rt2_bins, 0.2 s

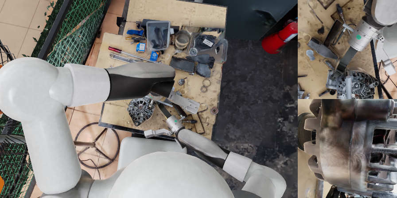R 386 46 73, 69 66 -30, 22 21 95, 23. L 342 48 253, 1 3 -100, -97 24 0, 8. Camera 159 43 1103, 21 3 -98, 14 -99 0

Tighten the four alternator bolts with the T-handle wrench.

0 128 128 128 128 128 128 255 128 128 128 130 128 63 255
